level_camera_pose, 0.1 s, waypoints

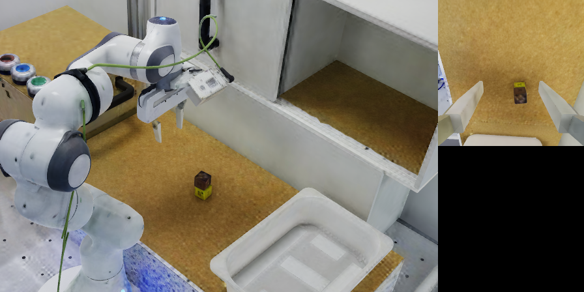R -75 1091 1362, 5 100 -5, 63 1 78, 79. Camera 1284, 4 64 77, 100 -6 0
R481773591505600495563501578079

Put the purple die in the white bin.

R488777587506600496558499581080
